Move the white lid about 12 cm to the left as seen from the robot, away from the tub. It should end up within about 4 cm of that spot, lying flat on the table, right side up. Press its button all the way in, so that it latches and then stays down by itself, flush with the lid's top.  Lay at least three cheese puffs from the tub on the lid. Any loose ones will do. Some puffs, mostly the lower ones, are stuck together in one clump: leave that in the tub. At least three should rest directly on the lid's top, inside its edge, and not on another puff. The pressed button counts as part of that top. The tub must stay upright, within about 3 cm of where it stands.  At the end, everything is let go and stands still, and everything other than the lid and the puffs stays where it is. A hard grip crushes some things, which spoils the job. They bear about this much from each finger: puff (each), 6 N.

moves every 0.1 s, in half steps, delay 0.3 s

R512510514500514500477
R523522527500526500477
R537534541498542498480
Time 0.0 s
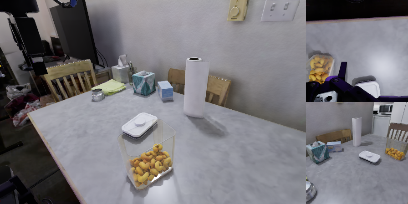C529 R433526335494600498430497571088e355441251

R545542552498550500490
R551544559498554500500
R554542564498556500500
R556540564500558500500
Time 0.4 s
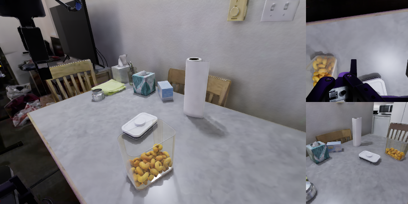C529 R436530338495600499441498581065e358440254

R556538566500558500500
R556538566500558502500
R556538566500558502500
R556538566500560502500
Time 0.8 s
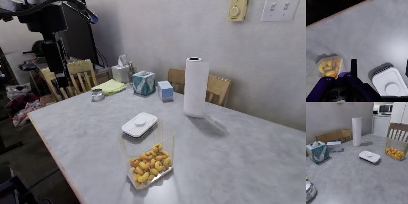C529 R443537346496600499464499593065e364437264

R556540566500560502500
R556540566500560500500
R556540566500558500500
R556542566498558500500
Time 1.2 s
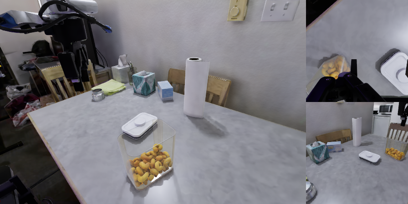C529 R449543353497600500491500600065e373437272

R558542564498558500500
R559544560498558500500
R561546559496556497500
R561550555496556497500
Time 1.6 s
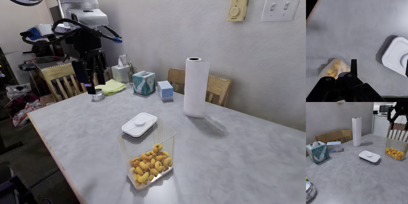C529 R455549362497600501519499598065e382438280

R559552554494556497500
R559558554496550497500
R561564559496544497500
R550554549496532497500
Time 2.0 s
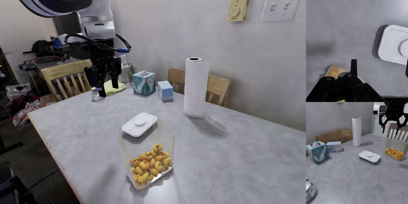C529 R462556369497600502545500589065e391440288

R548558549496530497500
R550564549496530497500
R552570551496532497500
R545556540496524497500
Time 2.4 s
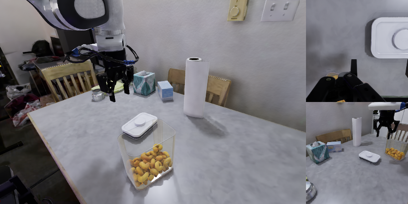C529 R468565376498600501561500579065e399445295

R544554536496524497500
R542548532497522496500
R540542530497522496500
R537538527497518496500
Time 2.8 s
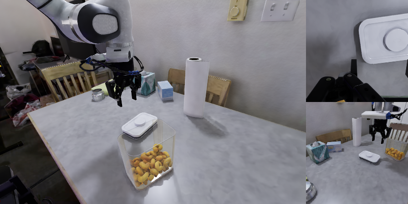C529 R472574381497600501570501571065e406450301

R531532522497516496500
R530526518497514496500
R526522516497512496500
R524518513499510496500
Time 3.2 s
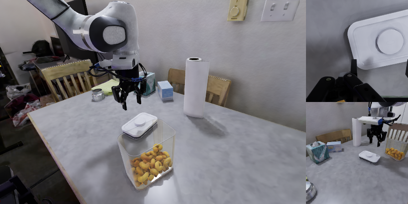C529 R475580385498600501576501564065e410454305

R525518511499510496500
R525518511497510496500
R523518511497510496500
R521514509497508496500
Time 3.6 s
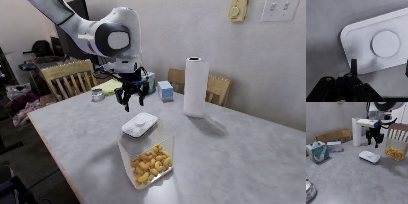C529 R477583387498600501579501561065e412457308

R517510506497504496500
R516504504
R516502502
R516500502
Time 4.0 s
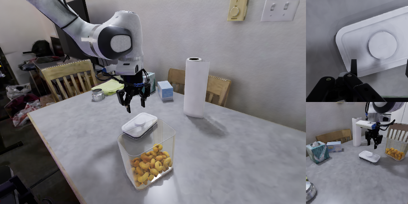C529 R478585388498600501581501559065e413458309

R514500500
R512502500
R506502501
hold
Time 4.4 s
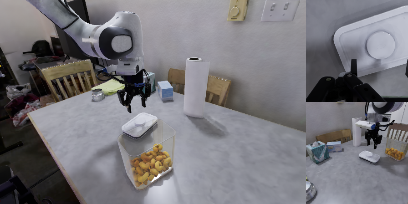C529 R479585388499600500581500559065e413459310

hold
hold
hold
hold
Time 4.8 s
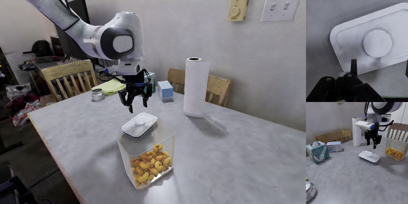C529 R480585389501600499581500558065e413459310

R499498496
R499498496
R499498496
R498498498
R496498497
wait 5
R499518504
R499538510
R500560514
R502578518
R507566521
R512560520
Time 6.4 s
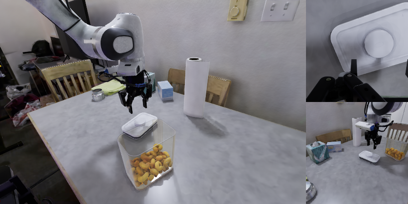C529 R479587388499600498581502558065e414461311

R514550518
R516546516504502497500
R514546516504502497500
R514536514504502497500
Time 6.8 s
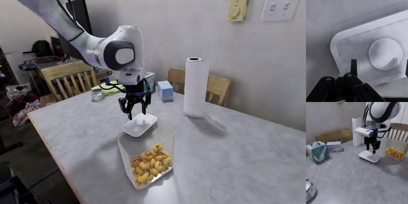C529 R478596389498600498581503559065e416464314

R512536514504502497500
R512532514504502497500
R512528514504502497500
R512522514504502497500
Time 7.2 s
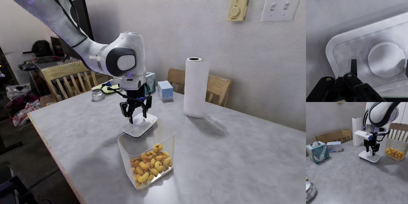C529 R478600389498600498581503558065e418467315

R510516513504502497500
R511512511505502495460
R511512511505502495460
R507510509503502496460
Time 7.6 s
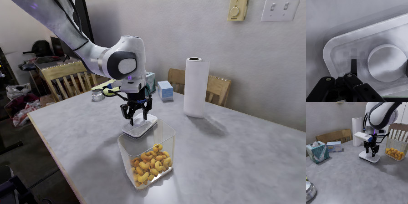C529 R478602389498600498581503558065e418468316

R503510504500500498460
R502508502500500500460
R502510502500500500460
R502510502500500500460
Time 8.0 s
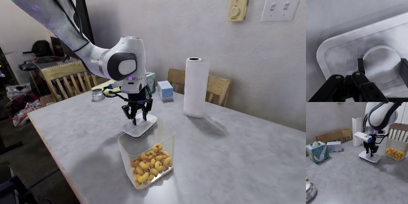C529 R480602391500600499581501558049e418469317

R502510502
R502510502
R502510502
R502510502
R502504502
R500500502
R500492502
R500484502
R500484502
R500484502
R500484502
R502484502
R500484500
R498486498
R497490496
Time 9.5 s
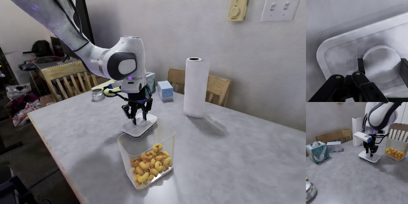C529 R480602391500600500581500558049e418469317

R495492493
R495492493
R495492493
R497494496
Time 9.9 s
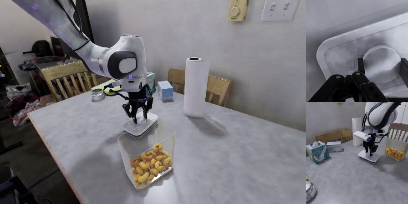C529 R480601392500600500581500558049e418468317

R497498496
R496500497
R496502497
R496504497
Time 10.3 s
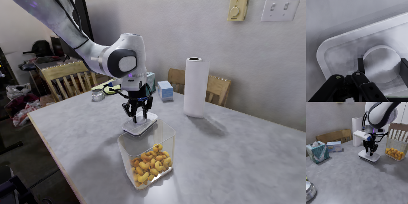C529 R480600391500600499581501558049e418468316

R496504497
R496502497
hold
hold
hold
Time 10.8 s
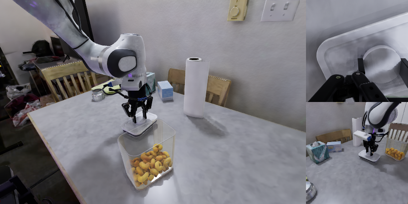C529 R480600391500600499581501558049e418468316

hold
R486494516
R470492530
R449490548
R433488562
R438490556
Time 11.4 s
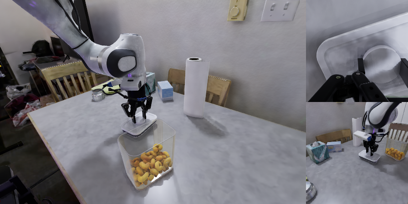C529 R478600392500600499581501558049e417467317

R438496556
R445500551
R451504548
R467506536
